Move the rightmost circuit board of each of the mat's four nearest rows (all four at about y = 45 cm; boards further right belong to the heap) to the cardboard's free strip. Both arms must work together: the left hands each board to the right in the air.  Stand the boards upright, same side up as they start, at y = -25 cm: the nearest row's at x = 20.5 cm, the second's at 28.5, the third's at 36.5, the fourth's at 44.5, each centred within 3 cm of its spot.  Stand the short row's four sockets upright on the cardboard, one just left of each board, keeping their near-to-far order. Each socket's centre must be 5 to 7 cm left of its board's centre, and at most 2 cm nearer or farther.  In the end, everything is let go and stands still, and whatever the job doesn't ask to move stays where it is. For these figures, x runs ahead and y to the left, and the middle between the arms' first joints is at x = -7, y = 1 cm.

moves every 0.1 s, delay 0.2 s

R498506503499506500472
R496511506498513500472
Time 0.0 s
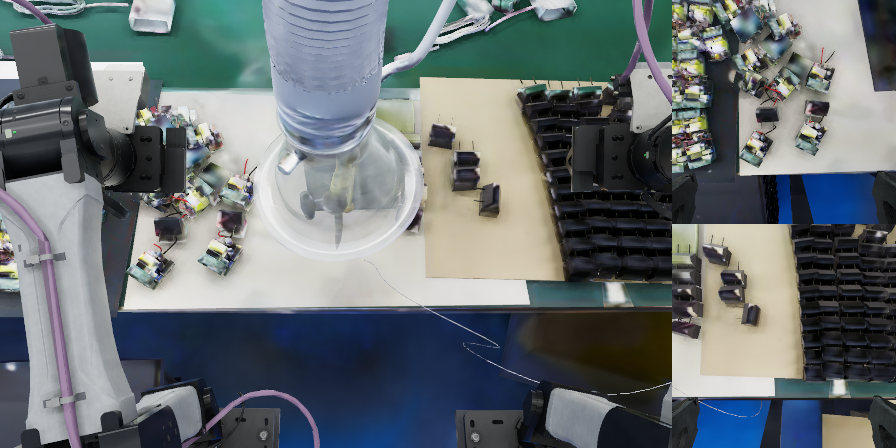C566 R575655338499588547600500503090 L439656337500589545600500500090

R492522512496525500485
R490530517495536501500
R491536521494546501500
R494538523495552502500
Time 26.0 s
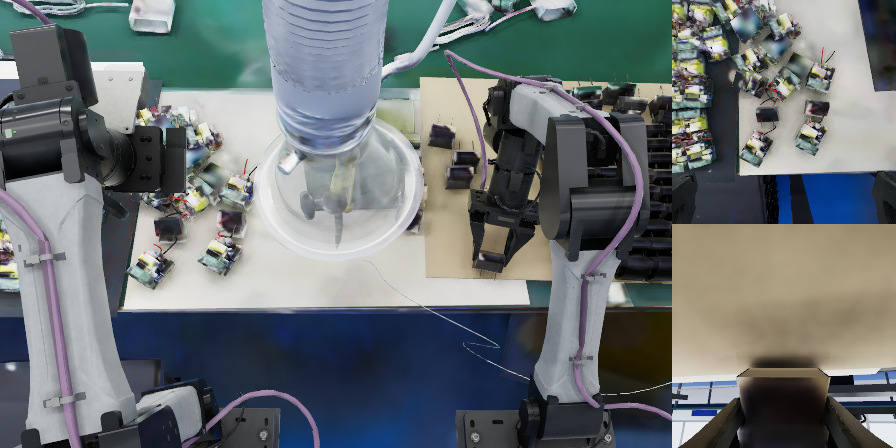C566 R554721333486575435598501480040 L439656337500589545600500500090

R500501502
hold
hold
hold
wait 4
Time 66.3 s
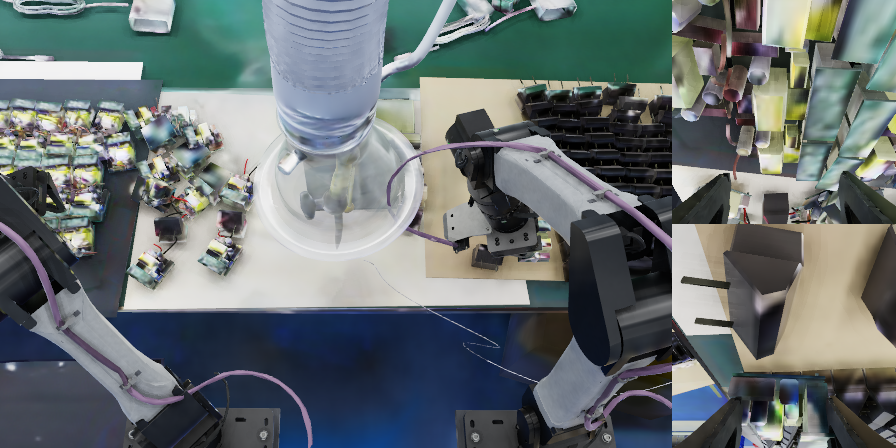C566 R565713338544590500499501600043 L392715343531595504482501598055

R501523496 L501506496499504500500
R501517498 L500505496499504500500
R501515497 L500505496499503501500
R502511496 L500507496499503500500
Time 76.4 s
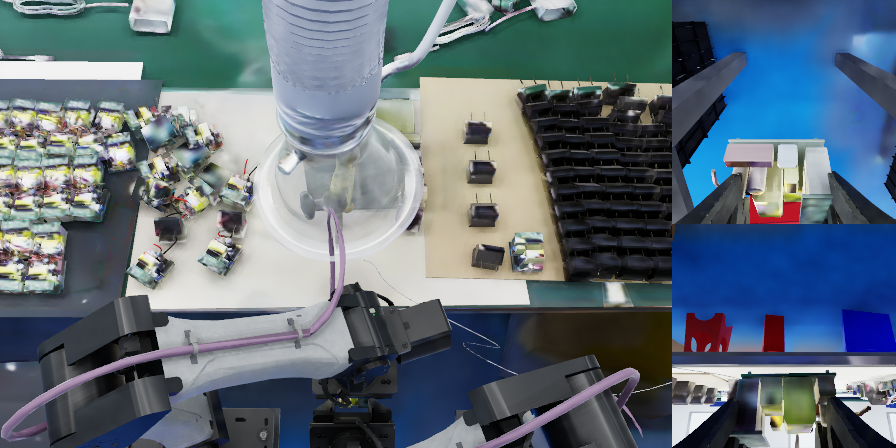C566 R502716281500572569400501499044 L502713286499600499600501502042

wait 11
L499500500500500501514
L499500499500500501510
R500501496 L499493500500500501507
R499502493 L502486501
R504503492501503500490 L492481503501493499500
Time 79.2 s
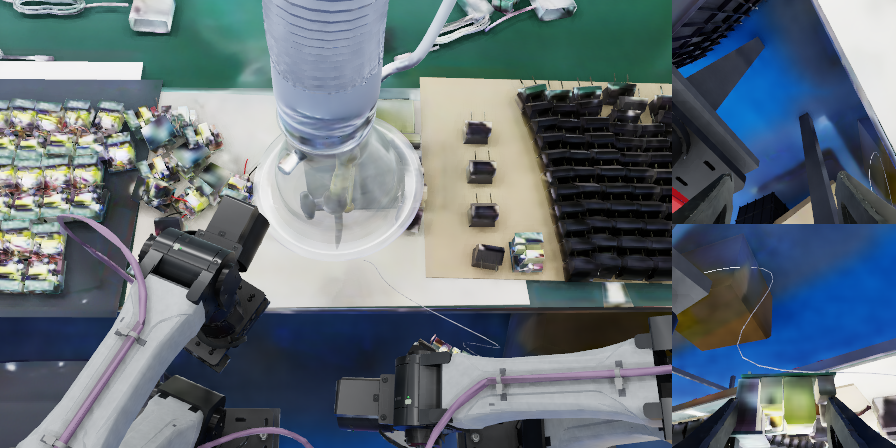C566 R535712291524589538418498557044 L460701299500600498548501587052

R546490523493519502490 L448498566504488499500
R540491525494516501490 L447499572507489500500
R536491529495515500490 L446500575507490500500
R528490534498513500490 L445501575507489500500
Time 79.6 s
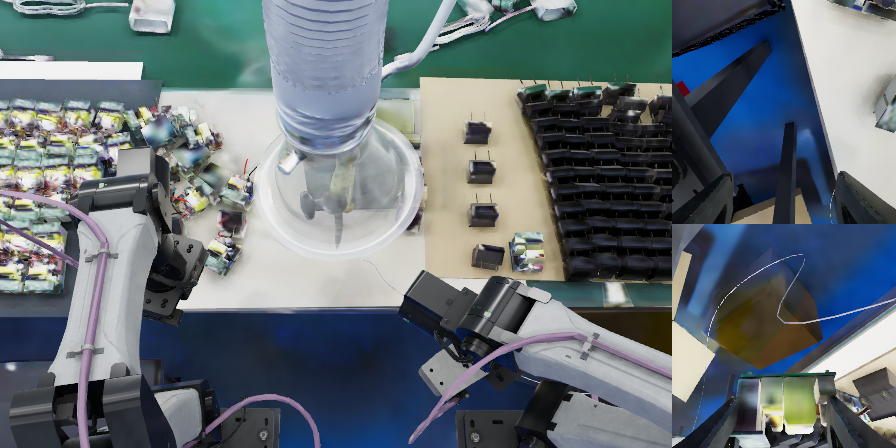C566 R552709300528594521443499582044 L442700312502600491526508596052

R521488540501512500490 L444502574506488500500
R517488550504512498490 L444502572505487500500
R516488557506515496490 L445503569504487500500
R516489564507516494490 L448505564503486499500
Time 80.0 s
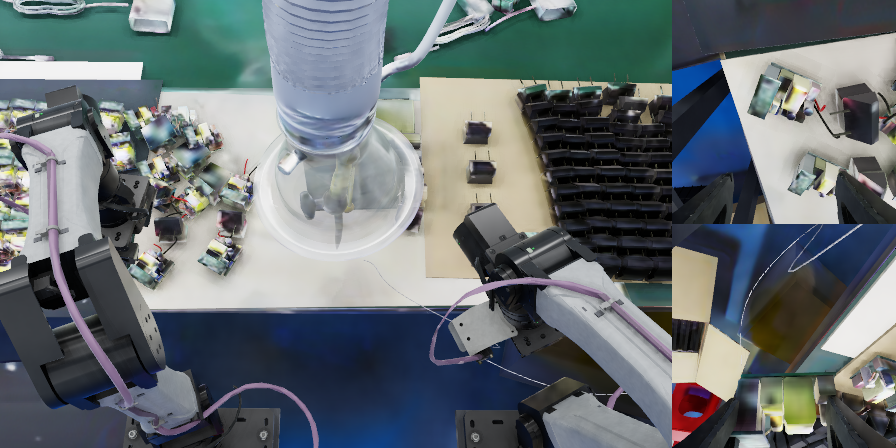C566 R564707309532594507464506593044 L422699336503600495511505599052

R516489568507518492490 L452508557502486498500
R514492569507517492490 L457516551500487497500
R512495569507517492490 L460523548499488496500
R509499564507515493490 L466529542499490495500
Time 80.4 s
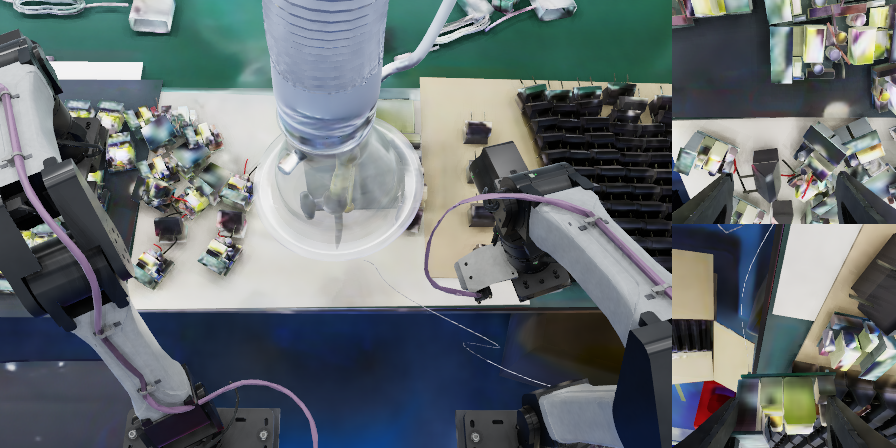C566 R567706324536593501479507597044 L407699355503600499501501600052

R507501561506514493490 L471532536499491495500
R505507552505511494490 L479532522498493495500
R504513544504509494490 L484530513499494496500
R504515530503506495490 L489529505499495497500
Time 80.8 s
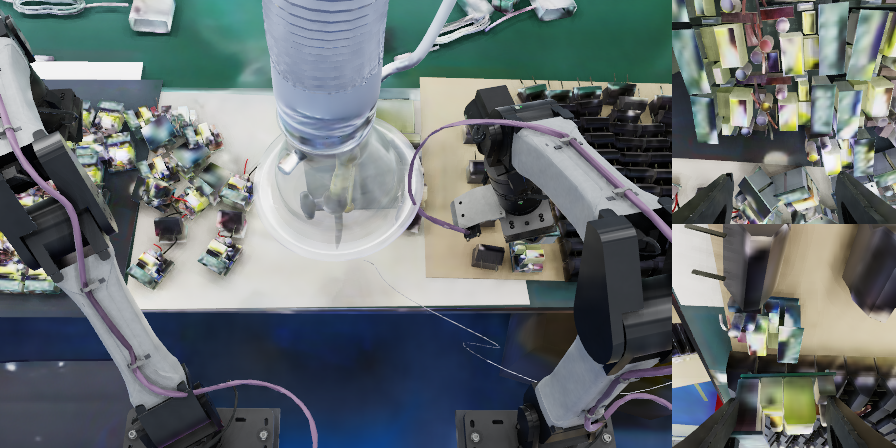C566 R567707344539592498492505600044 L396705369505600499494501600052

R504513524503504495490 L490528503500496498500
R505506519504503496490 L491524504500496499500
R505501516505502496490 L492523504500497499500
R506498514505502496490 L493522504500497499500
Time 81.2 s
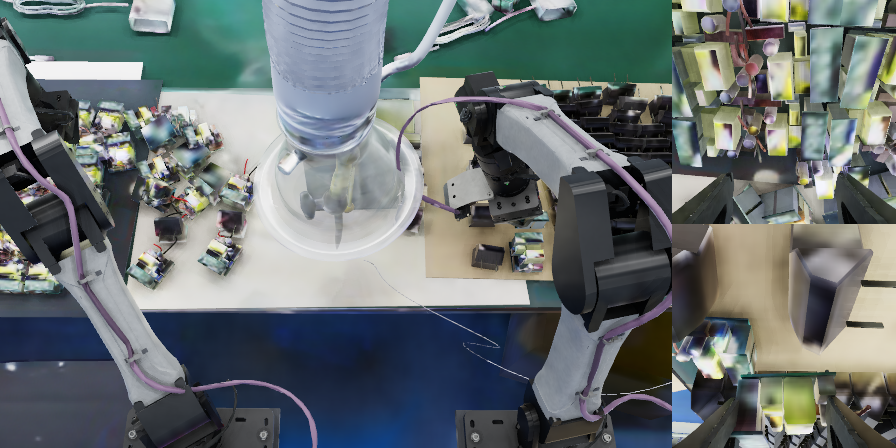C566 R566712350540591495497507600044 L393709370506600498492503600052

R506498512505502496490 L493520505501497499500
R506498511504502496490 L493520505501497499500
R506498511504502496490 L493520504501497499500
R505499510504501496490 L495518503500497499500
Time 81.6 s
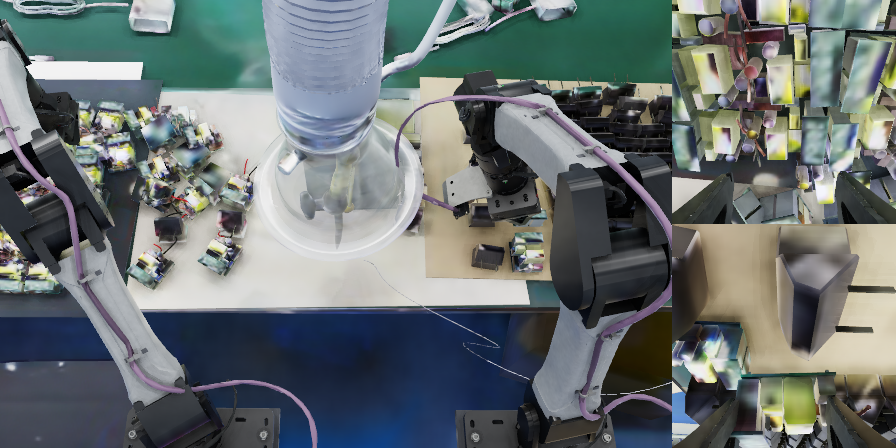C566 R566712352541591496498505600044 L393710371506600498492502600052

R504500506502501497490 L497512502
R502500503 L498504503
L500498502
L500497501
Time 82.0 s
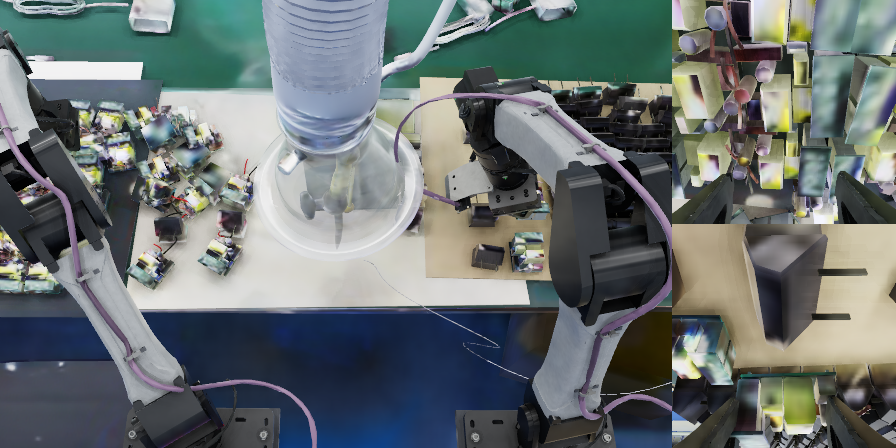C566 R567712354544590498499502600044 L391715371507600498489503599052

L501498500
L501497500
L501498500
L500497500
L501498500
L501498500
L500498500
L500498500
L500498500
L501498500
L501498500
L500498500
L500498500
L500498500
L500498501
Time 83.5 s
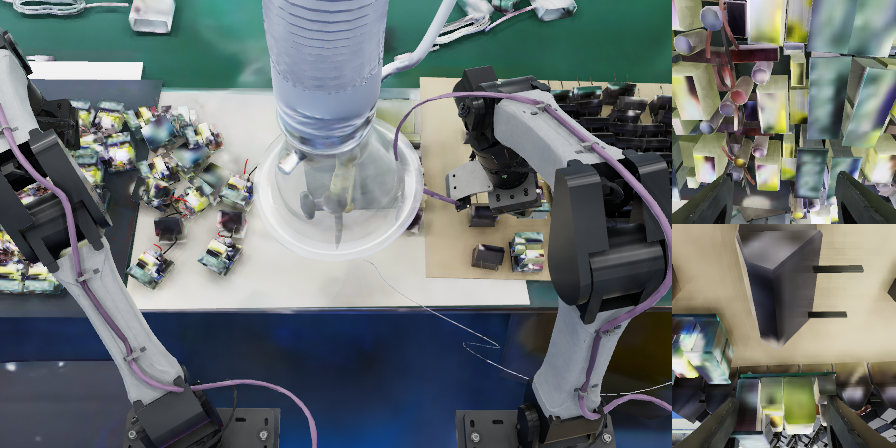C566 R567712354544590498499502600044 L392715371508600498489503599052

L500498500
R500505500 L500499500501504500500
R500511500 L500501499501507500500
R501519500 L500504499501508500500
R501527500 L500506499501508500500
R501528499 L500507500501506500500
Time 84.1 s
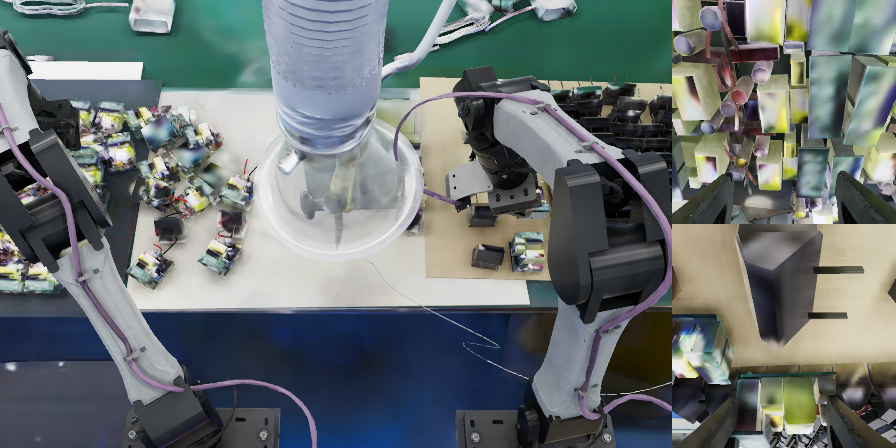C566 R567713355544590498499502600044 L392715371508600498491503600052

R501524500 L500506501501504500500
R501518501 L499506501501503501500
R501516501 L500507500
R501513500 L500508500
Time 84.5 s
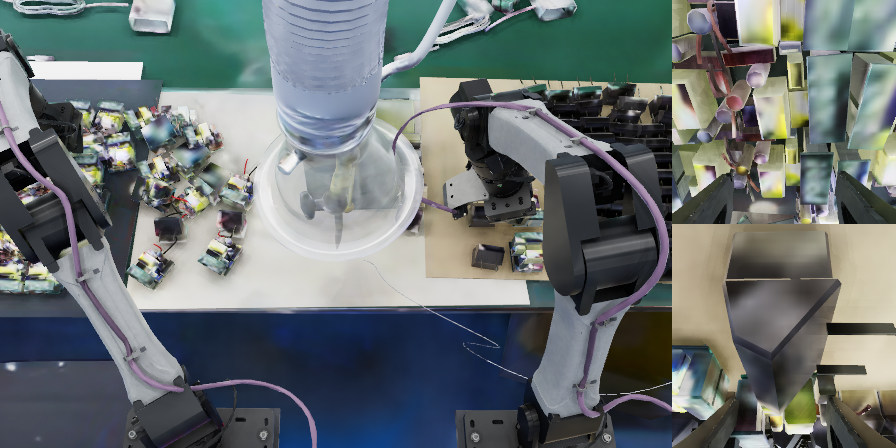C566 R567719354544590497499503600044 L392717371508600497495503600052

R501510499 L499506500
R501507498 L499507501
R501506497 L500510500
R501506497 L500510500
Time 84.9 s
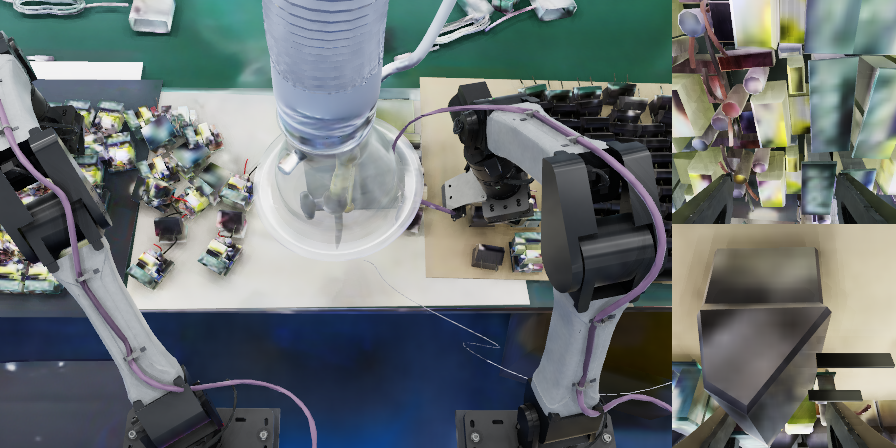C566 R567721355544590499499502600044 L392719371508600497495503600052

R501506497 L499508501
R501505497 L499505502
R501503499 L499503502
R501503499 L500502501
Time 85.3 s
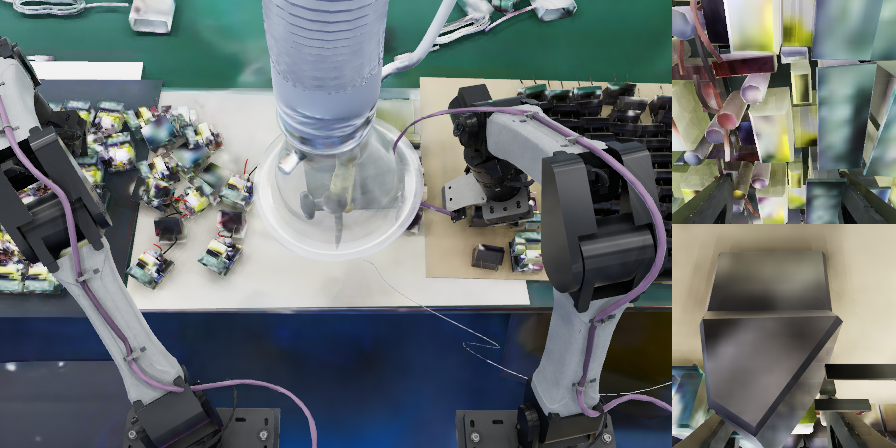C566 R567722354544590498499502600044 L392721370508600497495503600052

R501503499 L500502500
R501503499 L500502500
R501503499 L499502500
R501503499
R501503499 L499499501
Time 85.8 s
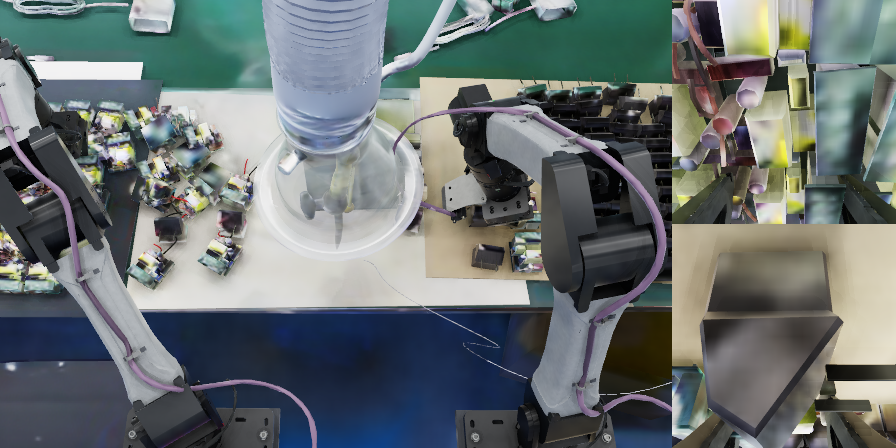C566 R567722354544590498499502600044 L392722370508600497496503600052

R501503499 L500498501
R501503499 L500498501
R501503499 L500496501
R501503499 L499496501
